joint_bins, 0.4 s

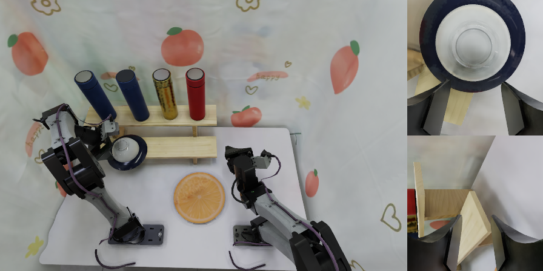R joints 27 56 12 20 24 80, 296 -125 116, 93 0 -36, -34 -35 -87, 39. L joints 35 110 92 -86 34 110, 299 357 125, 16 -57 -81, -95 -32 4, 69. Camera -126 -29 927, 52 1 -85, 1 -100 -1

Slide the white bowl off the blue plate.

128 128 128 128 128 128 113 116 117 109 146 131 114 201
